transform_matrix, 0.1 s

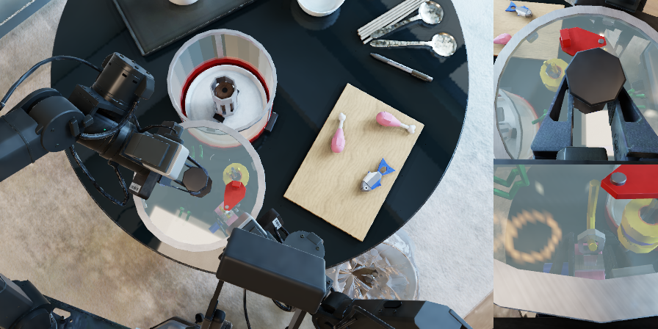R 270 70 199, 43 82 -39, 88 -47 -1, 22. L 292 118 293, -8 -82 -57, -100 9 1, 26. Camera 239 19 960, 15 6 -99, 34 -94 0
right matrix: 0.187 0.885 0.427 0.270 0.338 -0.466 0.818 0.070 0.922 -0.008 -0.387 0.199; gripper: 0.022
left matrix: -0.043 -0.996 -0.076 0.292 -0.572 0.087 -0.815 0.118 0.819 0.009 -0.574 0.293; gripper: 0.026

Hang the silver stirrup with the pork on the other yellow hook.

right matrix: 0.187 0.885 0.427 0.270 0.339 -0.466 0.817 0.069 0.922 -0.008 -0.387 0.199; gripper: 0.023
left matrix: -0.043 -0.996 -0.075 0.292 -0.572 0.087 -0.816 0.118 0.819 0.008 -0.574 0.293; gripper: 0.000
